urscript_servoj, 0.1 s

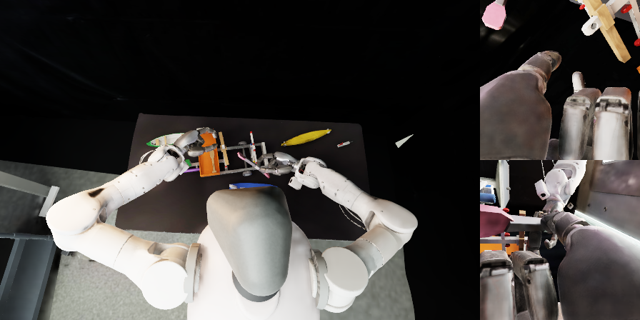R joints 68 -55 -2 95 -31 16 15, 377 -27 206, -43 90 6, -77 -40 50, 8, tips -39 -89 189, -36 -106 193, -20 -80 98, 0 -81 92, 18 -88 81. L joints 119 -69 -49 110 -38 -18 9, 463 158 260, 12 -87 -47, 98 18 -9, 27, tips -42 79 190, -39 117 196, -16 79 100, 3 80 94, 21 85 83. Camera 67 45 1156, 34 1 -94, 4 -100 0
servoj([1.1825, -0.9567, -0.0414, 1.6635, -0.5475, 0.2803, 0.2624]) # right
rq_move(234) # right
set_thumb([-0.039, -0.089, 0.189]) # right
set_index([-0.036, -0.106, 0.193]) # right
set_middle([-0.020, -0.080, 0.098]) # right
set_ring([0.000, -0.081, 0.092]) # right
set_little([0.018, -0.088, 0.081]) # right
servoj([2.0693, -1.2002, -0.8470, 1.9202, -0.6610, -0.3165, 0.1501]) # left
rq_move(184) # left
set_thumb([-0.042, 0.079, 0.190]) # left
set_index([-0.039, 0.117, 0.196]) # left
set_middle([-0.016, 0.079, 0.100]) # left
set_ring([0.003, 0.080, 0.094]) # left
set_little([0.021, 0.085, 0.083]) # left

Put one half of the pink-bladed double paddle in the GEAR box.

servoj([1.1705, -0.9701, -0.0143, 1.5534, -0.4423, 0.3893, 0.3368]) # right
rq_move(255) # right
servoj([1.9484, -1.1095, -0.7609, 2.0051, -0.4633, -0.4942, 0.2003]) # left
rq_move(176) # left
set_thumb([-0.041, 0.079, 0.190]) # left
set_index([-0.039, 0.116, 0.195]) # left
